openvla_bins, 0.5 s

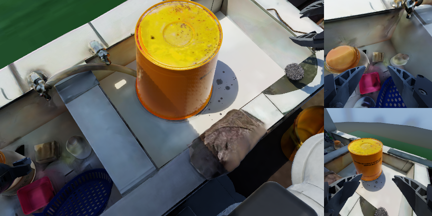R 349 -204 643, -74 -9 67, 41 -85 34, 79. L -411 159 720, -10 -12 99, 96 -28 6, 55. Camera 725, 0 -39 -92

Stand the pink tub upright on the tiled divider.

128 128 128 128 128 128 255 144 177 189 60 123 95 136
